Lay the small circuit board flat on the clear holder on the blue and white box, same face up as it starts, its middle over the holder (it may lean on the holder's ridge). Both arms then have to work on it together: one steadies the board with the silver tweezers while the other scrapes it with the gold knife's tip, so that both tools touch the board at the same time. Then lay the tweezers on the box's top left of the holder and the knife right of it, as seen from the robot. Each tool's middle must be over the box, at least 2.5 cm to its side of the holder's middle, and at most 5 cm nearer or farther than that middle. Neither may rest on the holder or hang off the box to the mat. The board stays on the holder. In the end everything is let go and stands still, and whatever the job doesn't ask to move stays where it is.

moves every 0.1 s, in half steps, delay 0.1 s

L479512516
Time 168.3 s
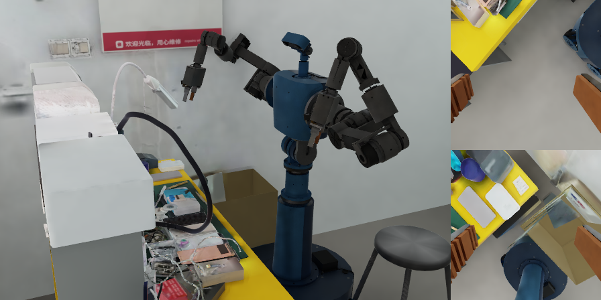C520 R456632787472596492533517593068 L568616591473596492538518591068

L459522530
L439534546502500501495
L424542557504502499495
L418546562504502499494
L412550566504500501495
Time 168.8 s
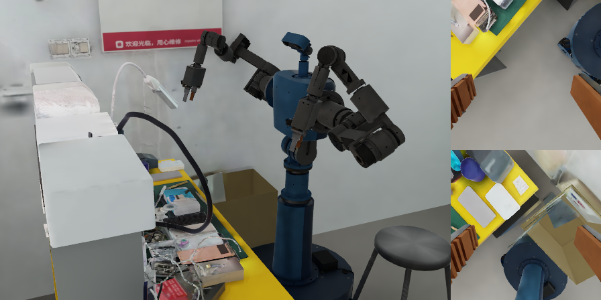C520 R456632787472596492533517593068 L553625602473596496539515591063

L411548568503502503495
L414548567
L414550567504502501500
L413550569505504504500
L412550566504502506494
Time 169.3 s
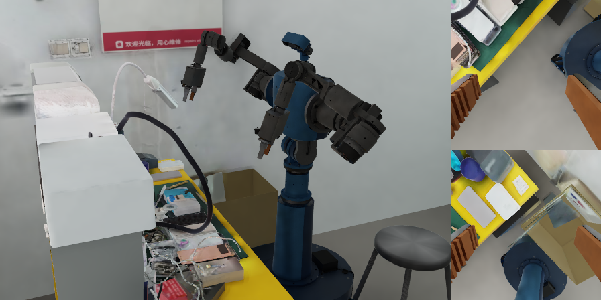C520 R456632787472596492533517593068 L530638621471596500540512591058

L411550568505502504494
L411550570506502506500
L413550570505504508500
L413548569507504509500
L413548569507502509500
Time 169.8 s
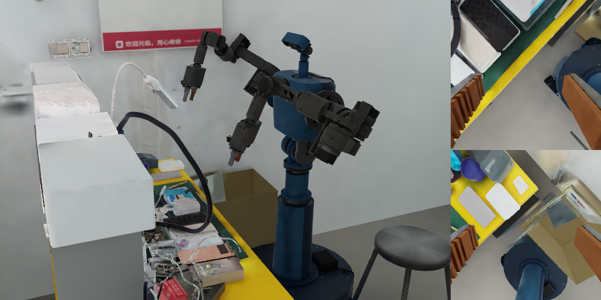C520 R456632787472596492533517593068 L506652639466594507542508591053

L411550568509502512500
L413550570510504514500
L413548569511504517500
L413548570511502517500
L413552570511502517500
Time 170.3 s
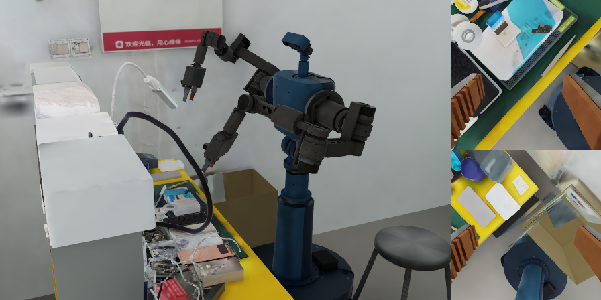C520 R456632787472596492533517593068 L481665657454587517543505590053

L416552567511502517500
L433550556509502512500
L448546545507502509500
L470540525504502506500
L492532510
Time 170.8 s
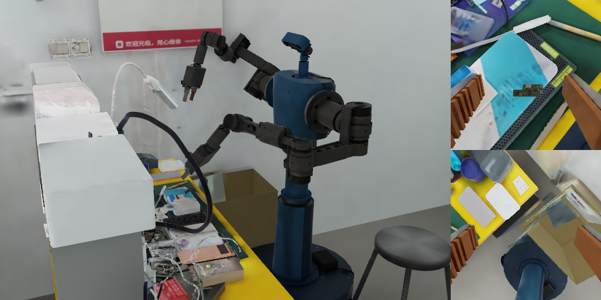C520 R456632787472596492533517593068 L463679672445580525543502590053

L497522503
L499514502
L499506502
hold
hold
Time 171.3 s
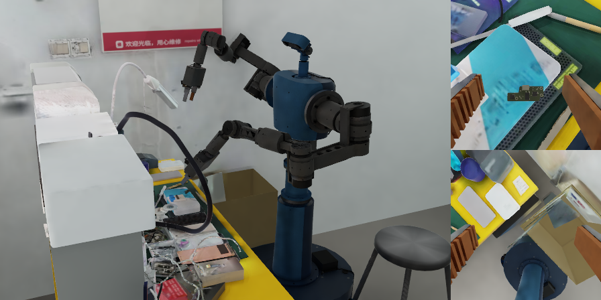C520 R456632787472596492533517593068 L463683672445580525544502590053

hold
hold
L495518502499500502494
L492538504499500502494
L497538503
L499528502
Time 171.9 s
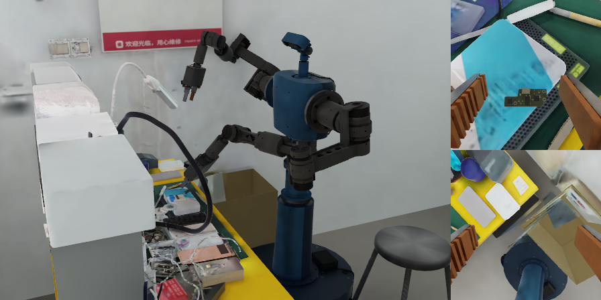C520 R456632787472596492533517593068 L462688673444579525544503590048

L499520502
L500512500
L500506500
hold
hold
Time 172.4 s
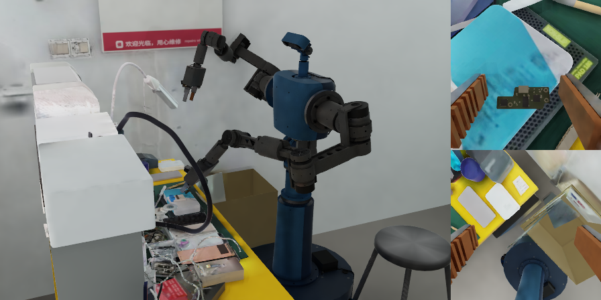C520 R456632787472596492533517593068 L462692673444579525544503590048

hold
L500504500499500502495
L500510500499500502495
L500508500500500500495
L500502500500500500495
L500500500500500500495
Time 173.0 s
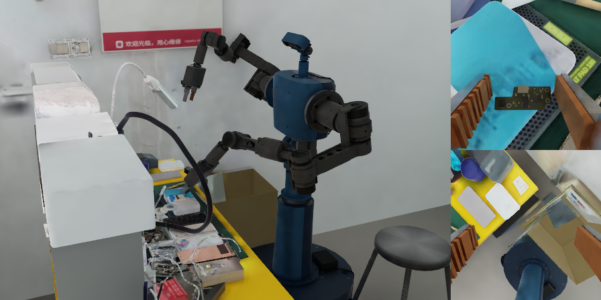C520 R456632787472596492533517593068 L462694673444579524544504590041

L500500500500500500495
L500500500500500500495
L500500500500500500495
L500500500500500500495
L500500500500500500495
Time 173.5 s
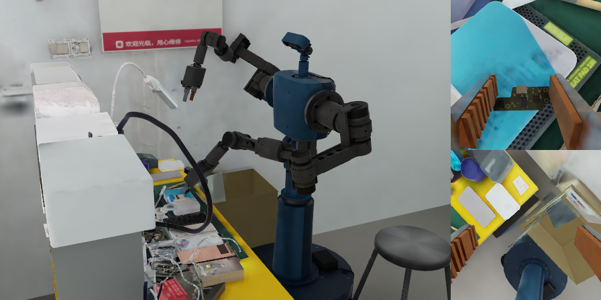C520 R456632787472596492533517593068 L461694673444579524544504590034

L500500500500500500495
L500500500500500500495
L500500500500500500495
L500500500500500500495
L500480500500500500508
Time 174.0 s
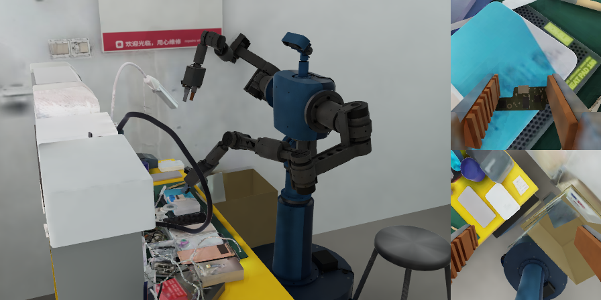C520 R456632787472596492533517593068 L461694673444579524544504590031

L500460500
L497462490500486500500
L494468481500474500500
L492482474500464500500
L491496467500454500500
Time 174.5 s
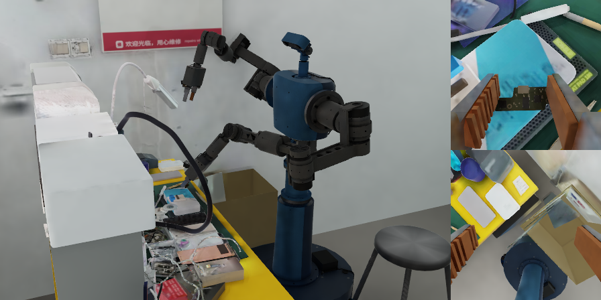C520 R456632787472596492533517593068 L461686670441579517530503595031

L489500466499452502500
L490500469499454502500
L491500467498454499500
L492498469500454500500
L494498476500462500500
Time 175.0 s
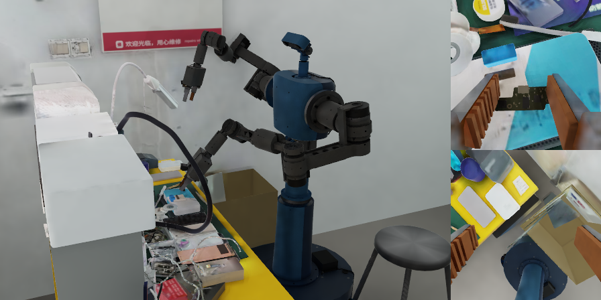C520 R456632787472596492533517593068 L458686661440579488485503599031

L496500482500472500500
L498506489500482500500
L498514495500490500500
L498514499
L500512500
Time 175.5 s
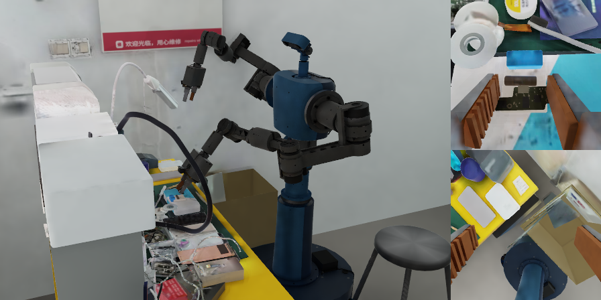C520 R456632787472596492533517593068 L457687657443579476465503594031

L500508500
hold
hold
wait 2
L500506500
L500512500500504500500
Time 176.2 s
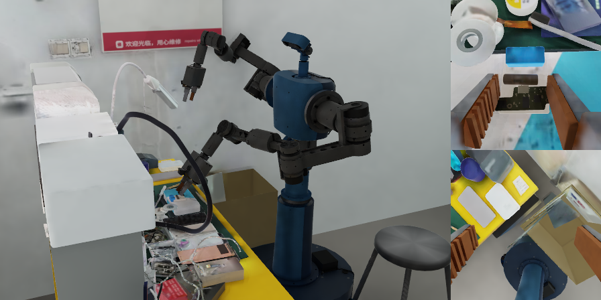C520 R456632787472596492533517593068 L457689657444579476465503593031

L500512500
L498510499500504500500
L498506499500502500523
L501502498500500500523
L500500500500500500505
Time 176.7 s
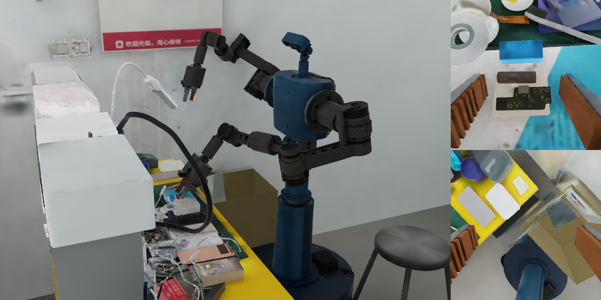C520 R456632787472596492533517593068 L457691657443579478467503594051

hold
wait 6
R504518478501490498495 L502478501500504500500
R508536456503480497495 L503456503500508500500
R511556429506470496492 L510472514501524498495
R513572411506462496493 L517494523501540496495
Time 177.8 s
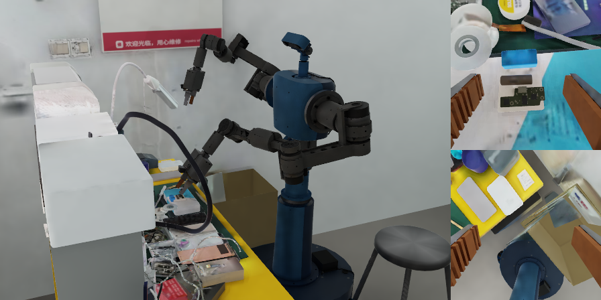C520 R457637781474596491524516596062 L458686658442579482473503596052

R515578406508458495490 L520500526502546494493
R518580404508458495492 L520502526500548494494
R519582401508458496490 L521500529499550496493
R517580402510458497491 L521500529501550496494
R517580402510458497490 L520500526500550494493
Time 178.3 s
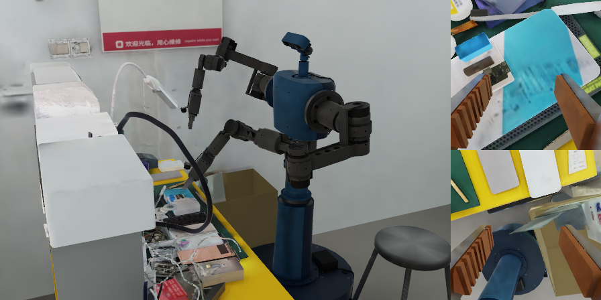C520 R460657755482598489486508599045 L463686666444582509520503598042

R519582401510458497492 L522502527500548494494
R518580402509458499490 L523502530500548494492
R519582401509458499492 L521500529499550496494
R511582400509460499490 L521498531499550496493
R505582404508462501492 L521500529498548495494
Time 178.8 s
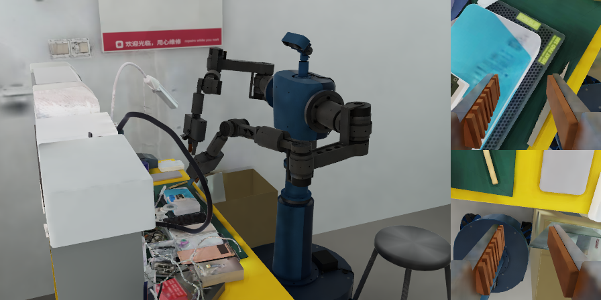C520 R463679729487599492448500586028 L469686674458585533565503576030

R486572422506472500495 L521500529498548495493
R465558445504484499500 L524500532497550497494
R468540465502494501500 L517526523497534497500
R472524483 L510552514499518497500
R480514491 L506550506501508498500
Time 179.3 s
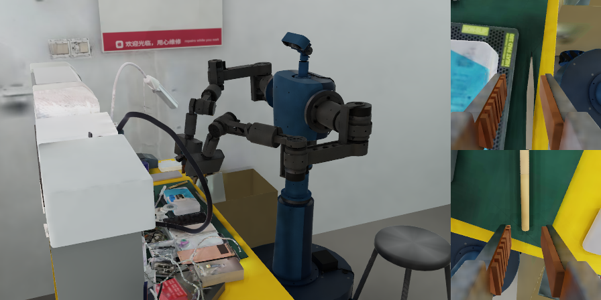C520 R457694713488599494434497575021 L474690680476587543589502545022

R488508493 L501536503
R495504496 L500524500
L502516501
L500508500
hold
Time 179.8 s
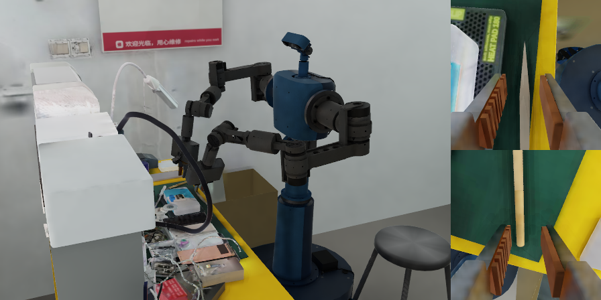C520 R454696712488599494434497575021 L474698681478587544590501543022

hold
hold
R500514494500498500500 L501514503498500499495
R500530489 L502526505498502499495
R503532492 L501524503
R503524497498498499500 L500516500
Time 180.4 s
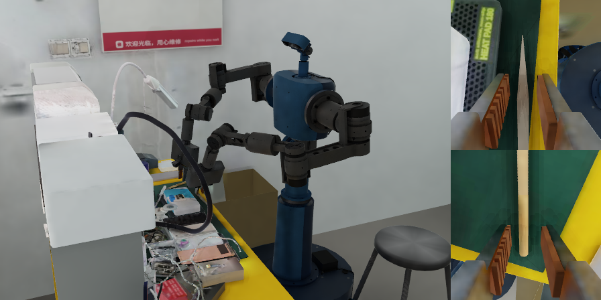C520 R454700711488599493433497574021 L475701681479587544590501543018

R501516498 L500508500500500500495
R501512498 L500504500500500500495
R500508500502500501488 L499502502
R500506500502500501488
hold
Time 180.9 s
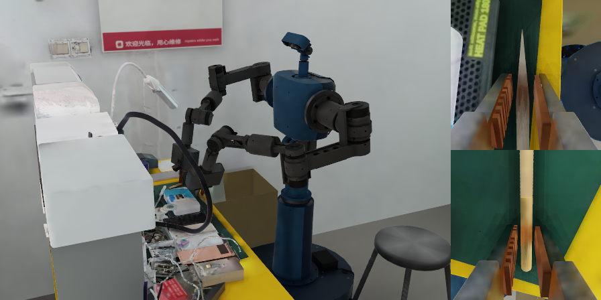C520 R454703711487599493433497574010 L475703681479587544590501543014

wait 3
R500502500 L500502500
R500504500 L498504499
R500502500498500499495 L500504500500500500495
R500500500500500500495 L500502500500500500495
R500500500500500500495 L500500500500500500495
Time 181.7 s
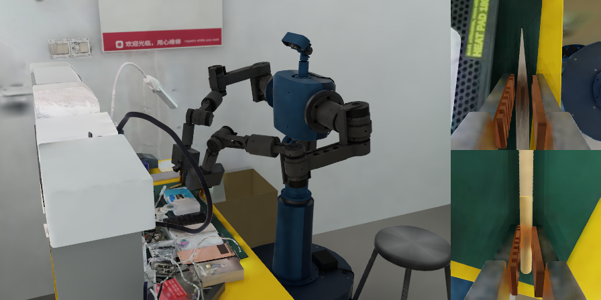C520 R455704710487599493432497573007 L475703681479587544590501543011

R499500502500500500495 L499500497500500500495
R502500501500500500495 L501500498500500500495
R500500500500500500507 L501500498500500500495
L500500500500500500495
L500500500500500500507
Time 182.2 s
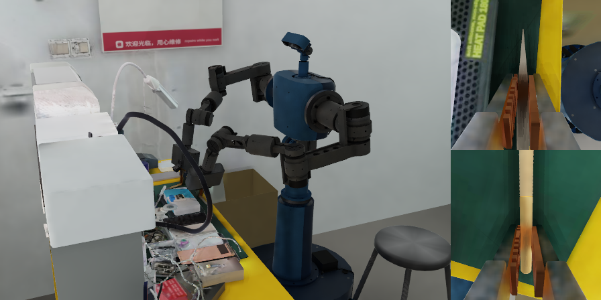C520 R455704710487599493432497573007 L475703682479587544591501542007

hold
hold
hold
R503496503500506500500 L500480500
R504490506498510499500 L500460500
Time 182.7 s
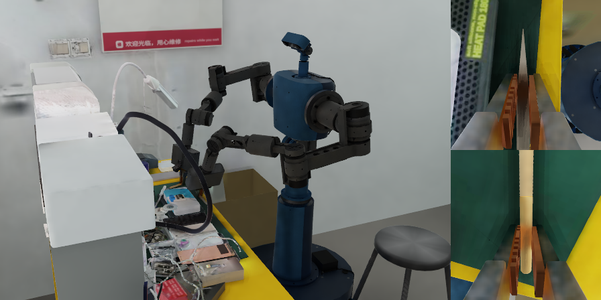C520 R455704710488599493433497574007 L475702682479587544591501542007

R507482509499516497500 L498430499
R510478514499524497500 L499410497
R516460510494516498500 L487426455487502502500
R517444506493506495500 L473448411473504503500
R526422499490508492500 L469472397471504502500
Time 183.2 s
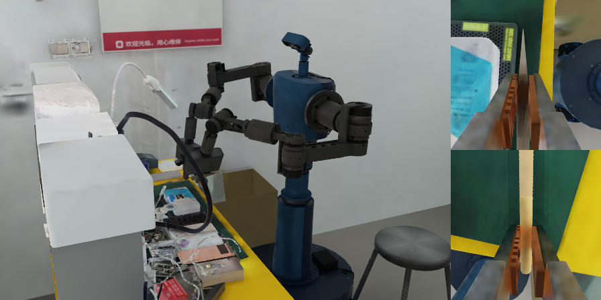C520 R458697713489599492444501583007 L473685675479590538591504541007

R538404488485512488500 L466488390469504504500
R545436446481520476500 L471496404473504503500
R552472404476526468500 L477496423478502503500
R557488389474524467500 L486502450485500501500
R556494386471522468500 L491508467491500501500
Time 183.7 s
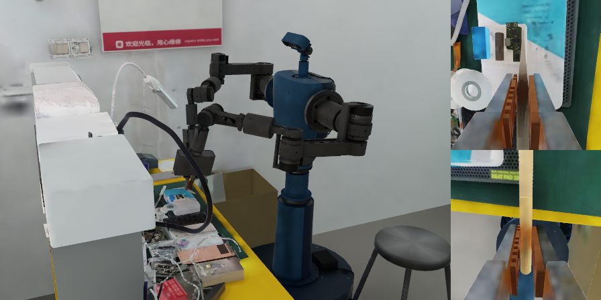C520 R470682699506597475462526589007 L465682650477596516592516536007

R558496387470520472500 L495512485
R556494388469520474500 L499512497
R547494406473516480500 L500506500
R538496424476512483500
R525504448483508488500
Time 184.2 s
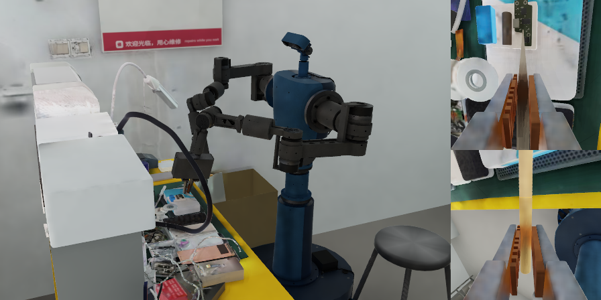C520 R483680671520583447487556582007 L464684647477596514592517535007

R516508468489506494500
R509510486
R501514498
R500508500
hold
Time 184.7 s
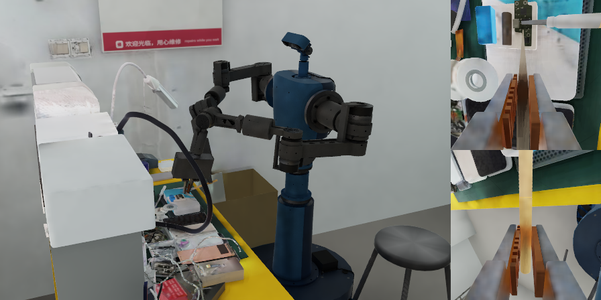C520 R486682665522578441493562578007 L464684647477596514592517535007

hold
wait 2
L500512500
L500522500
L500522500
L498518499
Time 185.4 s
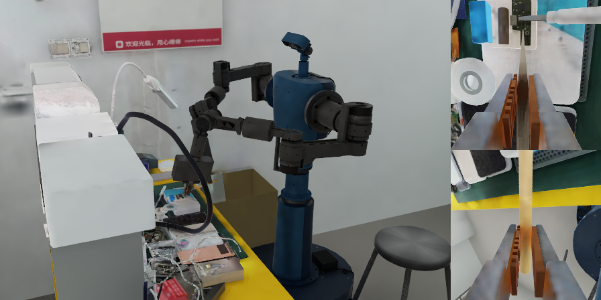C520 R486682665522578441493562578007 L464687647477596514592517535007

R497508501 L497514501
R497516503 L499510502503500499500
R497516501 L500504500
R497514501
R497506508
